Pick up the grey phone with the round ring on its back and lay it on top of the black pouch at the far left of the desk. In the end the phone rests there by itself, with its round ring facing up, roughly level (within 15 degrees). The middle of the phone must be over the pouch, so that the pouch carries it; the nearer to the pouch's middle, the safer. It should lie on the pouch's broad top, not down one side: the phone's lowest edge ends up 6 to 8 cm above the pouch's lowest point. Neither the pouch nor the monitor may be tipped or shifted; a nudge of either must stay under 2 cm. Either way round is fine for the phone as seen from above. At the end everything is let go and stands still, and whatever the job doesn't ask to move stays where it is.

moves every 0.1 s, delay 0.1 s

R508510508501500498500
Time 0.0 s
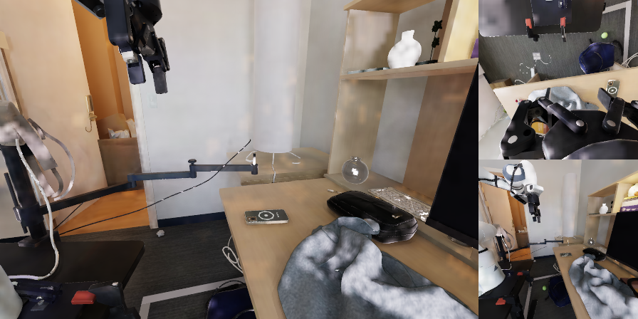C517 R463500342512598485502515599088e342439312

R516520516501499496500
R523529523502499494500
R519526521502500495500
R520528523502500495500
R522528525503500494500
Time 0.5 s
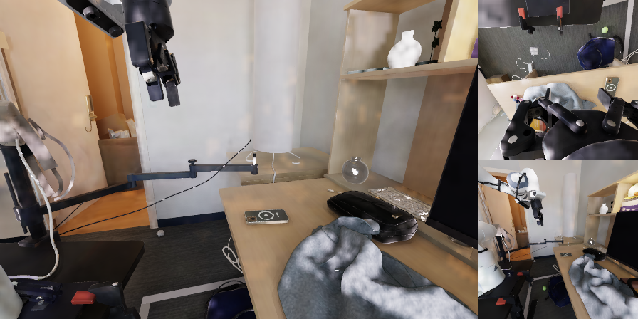C517 R468507347516598486501515599088e345438313

R525531528504500493500
R519526522503500494500
R520527522503500494500
R522527524503500494500
R525530526503500493500
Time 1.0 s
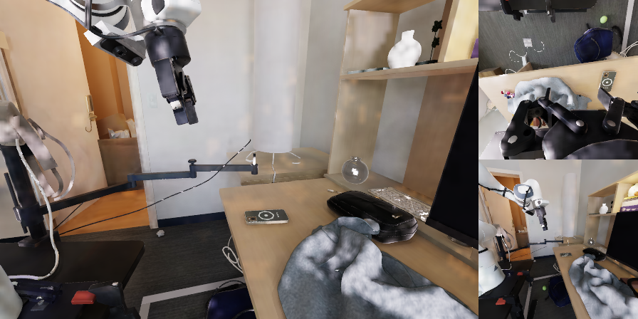C517 R476517355524596488500512599088e351435316

R521525520503501495500
R523526518502501494500
R526527519502500493500
R529530521501500492500
R523525516501500494500
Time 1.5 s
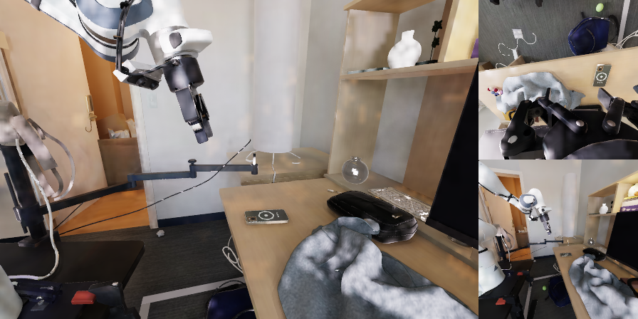C517 R484528365532595493499508600088e361432319

R524526518501500494500
R527527520502500493500
R529530523502499492500
R524525518502500495500
R524526520502500495500
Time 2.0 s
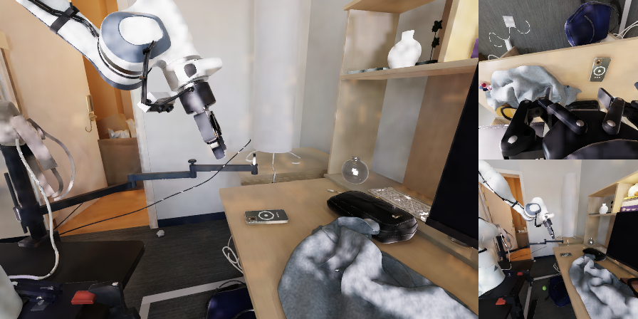C517 R490538372538592494498507600088e372430324

R527526523502499494500
R531528528503499493500
R526523524504499495500
R527524526505499496500
R529524528505499495500
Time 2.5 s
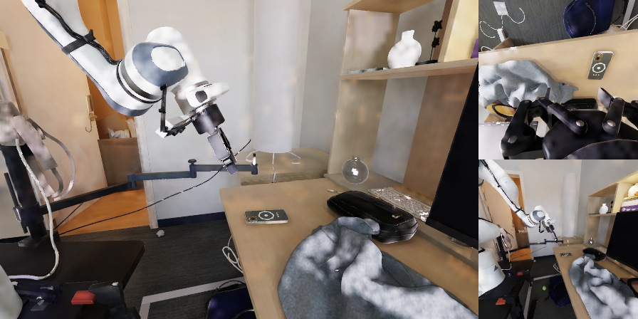C517 R497548378545589495496507600088e388429326

R532528532506499494500
R527523528507499496500
R528526527506500497500
R530527527504501497500
R532530529503500495500
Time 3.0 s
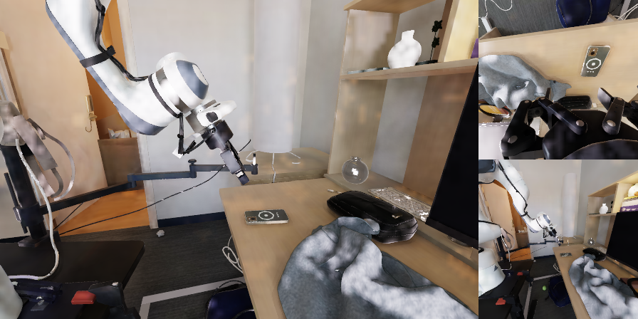C517 R505557386551586500493503600088e410433320

R526524524503501496500
R525528524503501497500
R526530524502501496500
R527532525502500495500
R525537527501500496500
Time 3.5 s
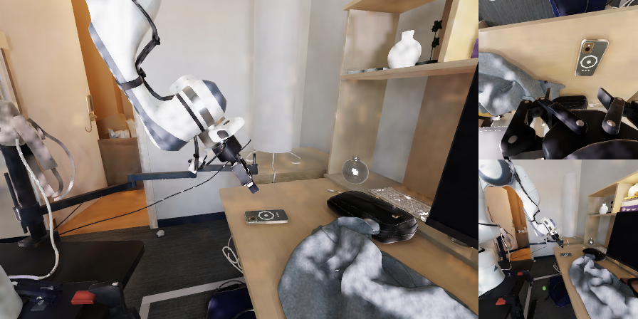C517 R512568394555583503492501600088e428441318

R523539526501500497500
R522537524
R518527518
R516522515
R515518513
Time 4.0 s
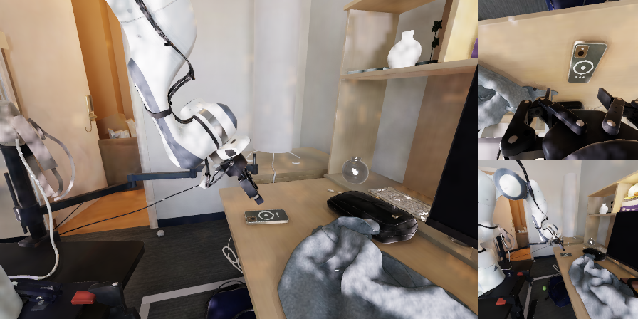C517 R516580402556583505491500600088e441452322

R514516511500501497500
R512514510500501497500
R511512508500501497500
R510510507
R510509506
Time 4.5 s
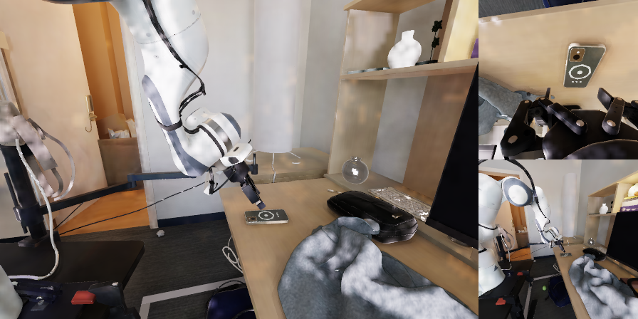C517 R518586406557582505491500600088e446458324

R510508505
R510508505
R510506504
R509504503
R508501501
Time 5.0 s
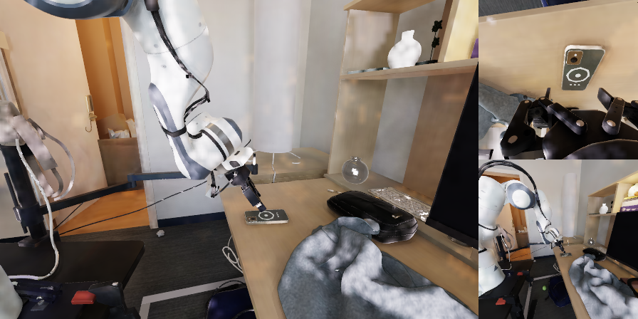C517 R518589408557582505491500600088e448460325

R508500500
R508499500
R507499500
R506499500
R503500500
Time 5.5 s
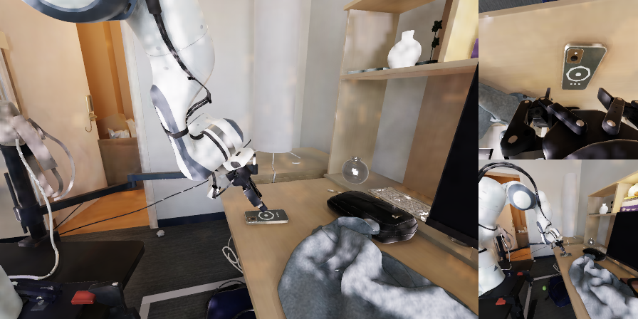C517 R520589408558581505492500600088e448461326

hold
hold
hold
hold
R499508504
R497515508
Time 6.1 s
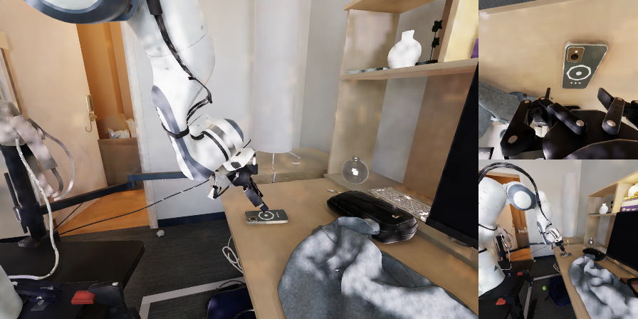C517 R520590408559581504492500600088e448462326

R496522511
R495525512
R497519510
R497516507
R498513505
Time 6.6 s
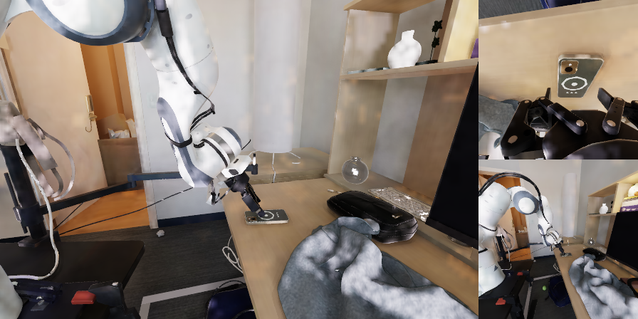C517 R518597411559581504492500600088e451466329

R498510503
R498509502
R497509501
R497509501
R498506501
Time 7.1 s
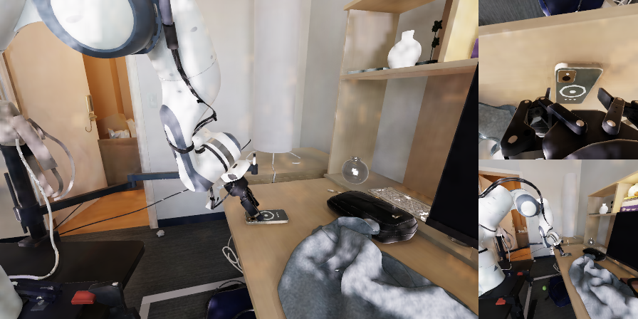C517 R517601412559581504492500600088e452469330

R498506501
R498507501
R498506500
R498505500
R499502501
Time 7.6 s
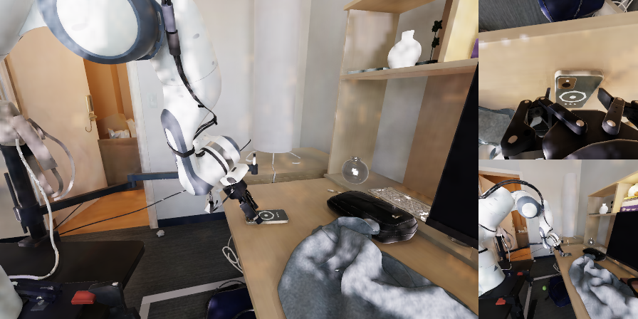C517 R517603412559581504492500600088e453470331

hold
hold
R500500501500500501460
R499500500500500501460
R499500500500500501460
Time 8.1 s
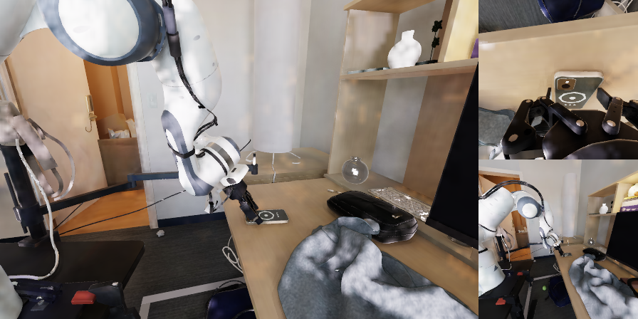C517 R517603412559581504492500600080e453470331

R499500500500500501460
R499501500500500501460
R499501500500500501460
R499501500500500501460
hold
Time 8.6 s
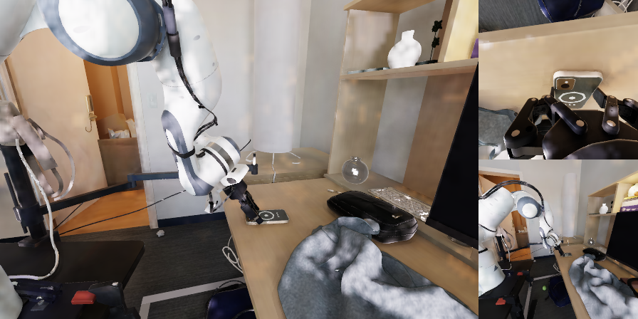C517 R517603412559581504492500600074e453470331

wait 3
R500495499
R501490499
R508478493
R516466487
R528451483501498499490
R538440481501496498490
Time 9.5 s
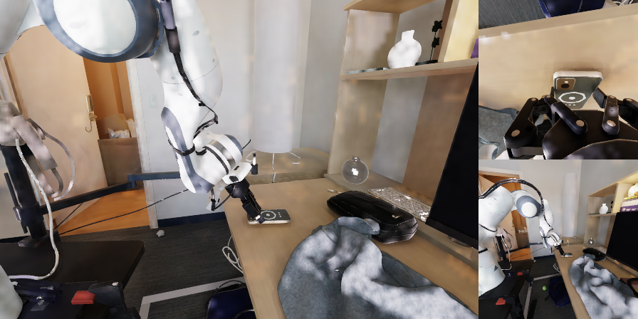C517 R519601410557582503494500600074e452469330

R546434483501495497490
R550433485500494496490
R548444490500494496490
R544455495500494497490
R541464498500494498490
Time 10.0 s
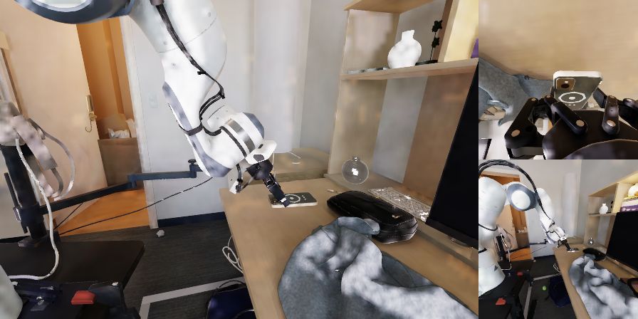C517 R538581404559580506491499600074e450462323

R529475500500495498490
R532480502500495498490
R536485504501494498490
R544486505501494499490
R537489504501495499490
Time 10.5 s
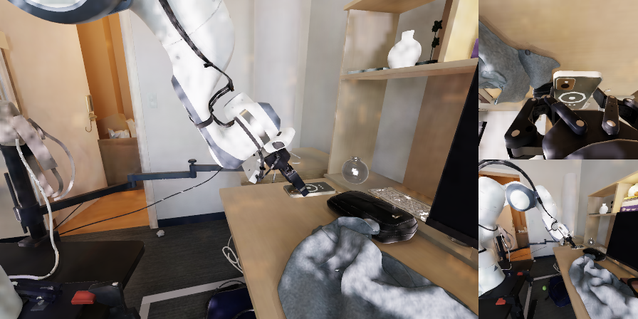C517 R552572404561579508486500599074e451464322

R540492504501495498490
R543493505501495498490
R549493506501495498490
R540494506501495498490
R542496508501495498490
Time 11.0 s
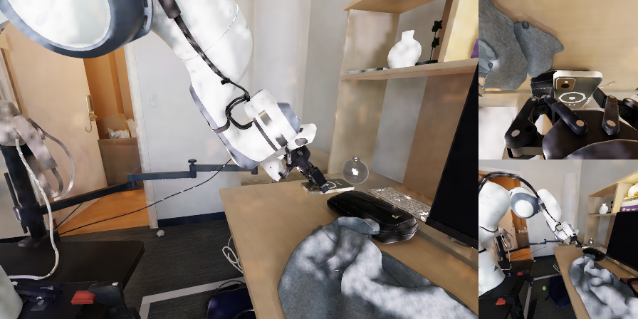C517 R564571403561579510483500599074e455471321

R544499509501495498490
R549499510501496497490
R552504509502496497490
R552508508502497497490
R548510507501497498490
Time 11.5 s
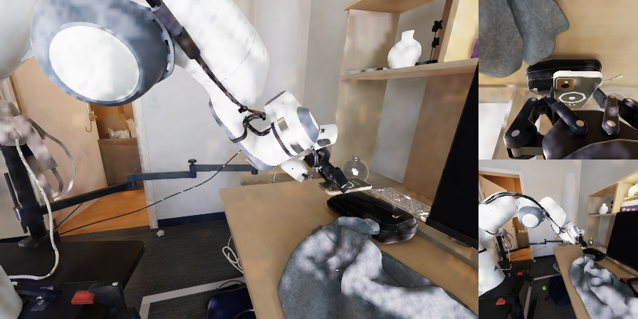C517 R580572405561578513479500598074e460483324

R538507507501498498490
R533506506501498498490
R528504505
R526503503
R524503502
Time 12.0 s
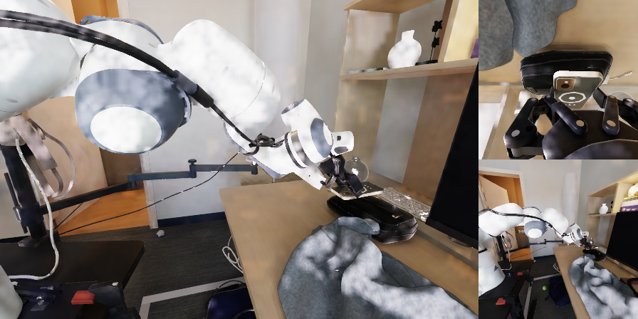C517 R590576406561578515477499597074e463496328

R521502501
R518501500
R516501499
R515500499
R515500498
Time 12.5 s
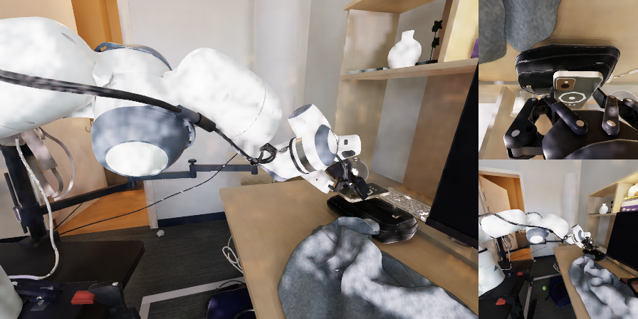C517 R595578407562577516476498597074e463504331

R513499498
R510498498
R507498497
R506497497
R505496496
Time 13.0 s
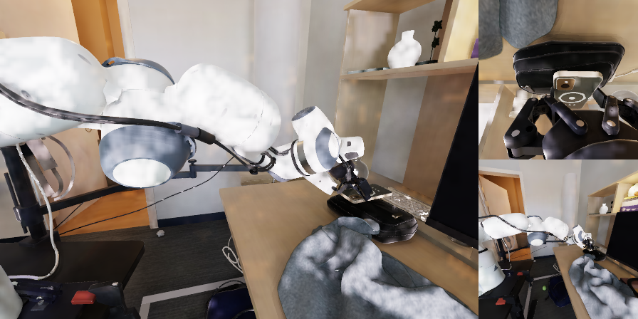C517 R597579407562577516477499597074e463508334

R504496497
R502497499
hold
hold
hold
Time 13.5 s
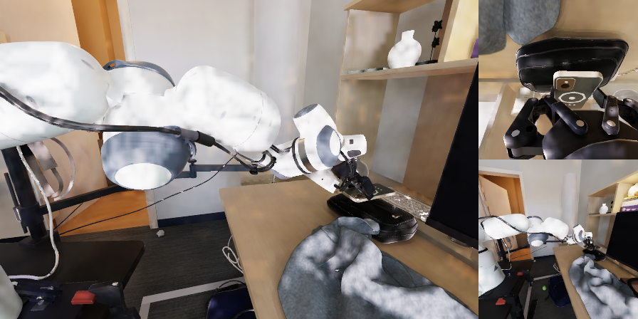C517 R599578407562577515477499597074e462510334

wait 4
R501505500500499499490
R502509501500499498490
R504512501
R505512502501499497490
R506511503501499496490
R505506503501499496490
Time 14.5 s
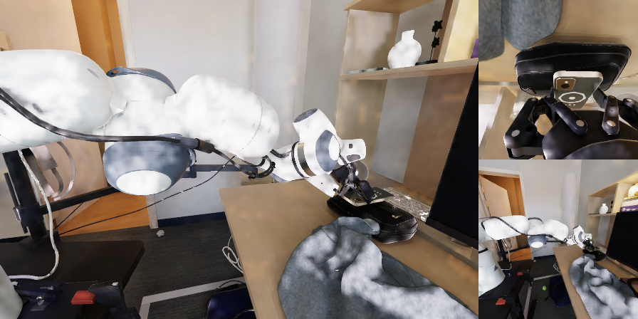C517 R598583406562577515477500597074e462513336

R505505503501499496490
R505504503501499496490
R505504502501499496490
R505503502501499496490
R505501502501499496490
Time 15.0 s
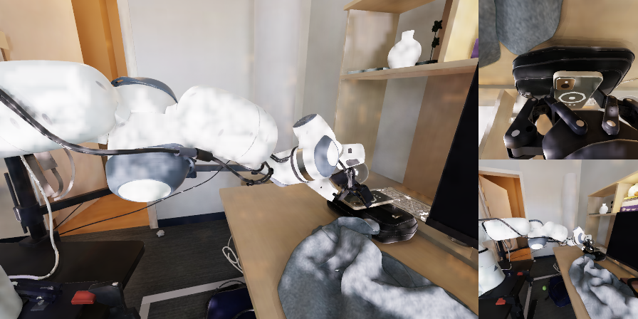C517 R599585407562577514477500597074e461516337

R505499502501498496490
R504498502501498496490
R503498502501499497490
R503498502501499497490
R503498502501499497490
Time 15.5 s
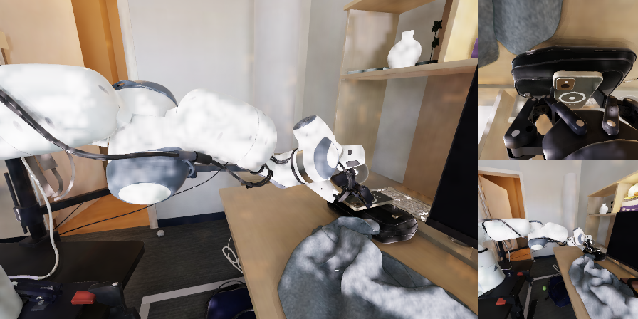C517 R599585407563576515477500597074e461517337

R502499501
hold
hold
R500500500500501500514
R500500501500501500514
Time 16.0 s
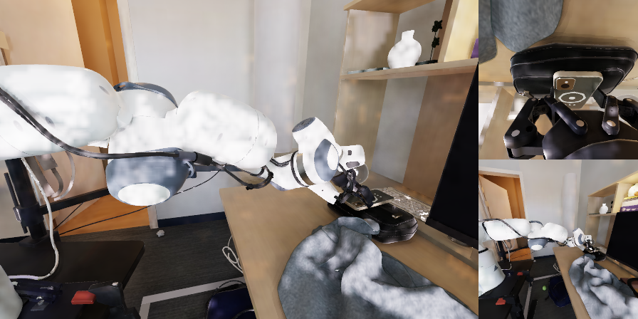C517 R600585407564575516475500597074e461517337

R499500500500501500514
R499501500500501501509
R498503499
R499503498
R499503498
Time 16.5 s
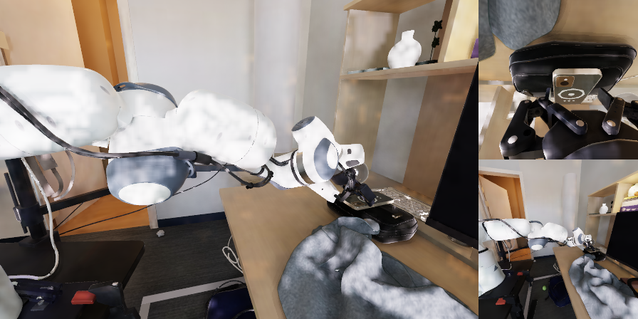C517 R600584408565574516476500597088e461517338

R499503498
R499503498
R499503498
R499502498
R496490498
R493477497
R486464496
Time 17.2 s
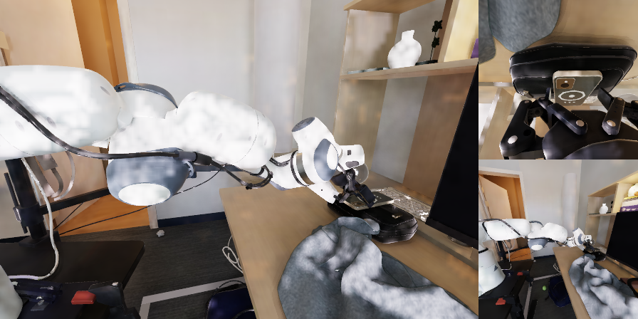C517 R600584407565575516476499597088e461516337

R479455493
R468450489
R458449485498498501500
R449450482497498501500
R443451480497498501500
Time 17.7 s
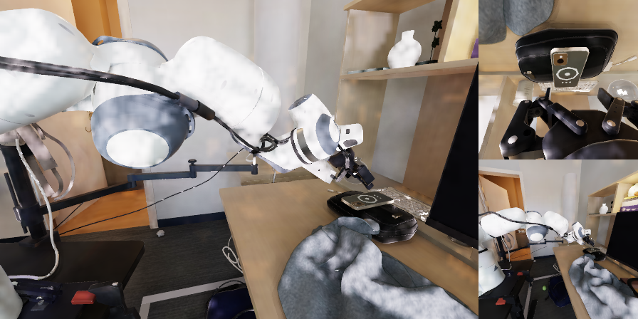C517 R595566407565574517478497598088e462496330

R451467482497497500500
R461482485497497500500
R471495489497497500500
R479501494498497500500
R484501498499497499500
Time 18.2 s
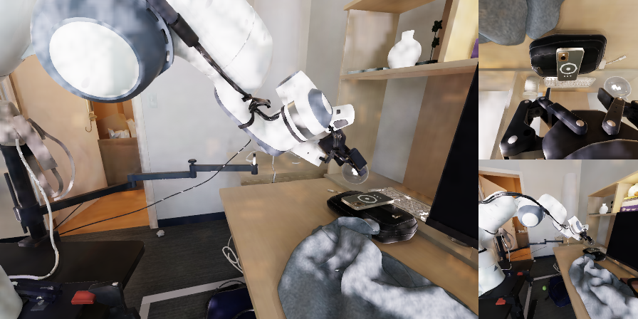C517 R587557403564575514479499598088e459480323

R487498500500497499500
R488498501500497499500
R490500501
R492502502
R496503502
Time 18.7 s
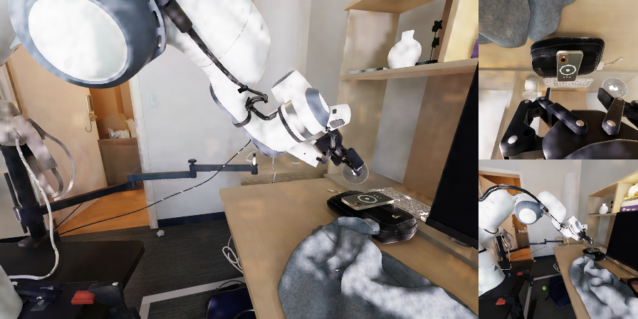C517 R584557402565575516477500597088e458476322

R499502502
R501501502
R502500501
R502500501
R502500501
R502500501
R502500501
R502500501
R502500501
R502500501
R502500501
R502500501
R502500501
R502501501
R501501501
R501502501
R501502501
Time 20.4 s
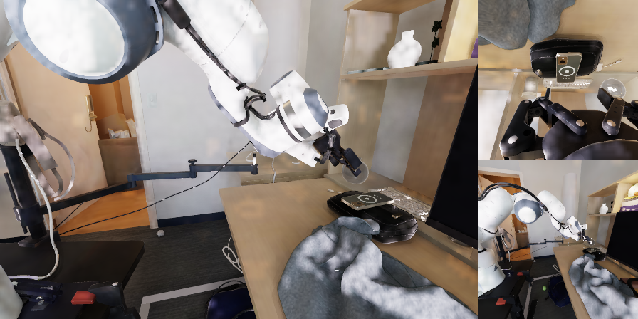C517 R583557402564575516476500597088e458476321

R501502501
R501501501
hold
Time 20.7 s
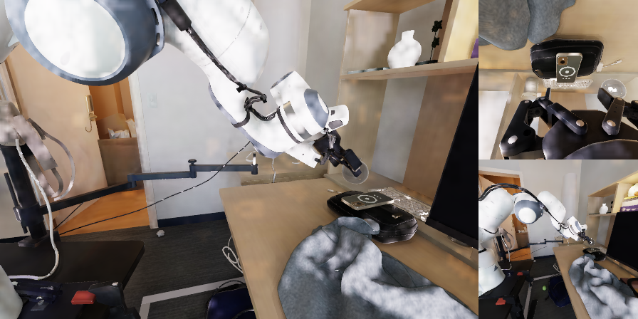C517 R583557402564575516476499597088e458476321

done
